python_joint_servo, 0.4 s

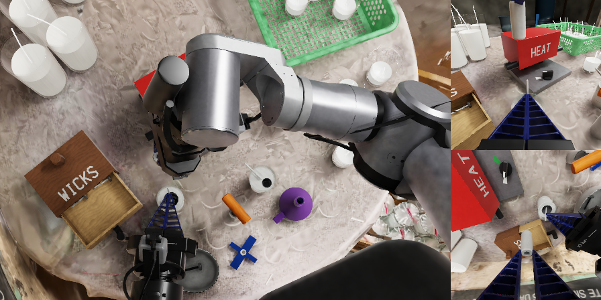R joints -62 -19 39 -91 -56 94 73, 376 61 197, 5 27 -96, -99 16 -1, 18. L joints -10 45 -72 -97 -93 46 -36, 322 82 80, 86 -47 -19, -47 -88 0, 2. Camera 184 30 1044, 18 -8 -98, -41 -91 0
right.servo_j([-1.079, -0.331, 0.674, -1.596, -0.973, 1.634, 1.274])
right.gripper.move(0.018)
left.servo_j([-0.170, 0.779, -1.257, -1.697, -1.615, 0.799, -0.631])
left.gripper.move(0.002)

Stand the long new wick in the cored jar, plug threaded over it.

right.gripper.move(0.000)
left.servo_j([-0.176, 0.762, -1.266, -1.657, -1.637, 0.808, -0.665])
left.gripper.move(0.000)
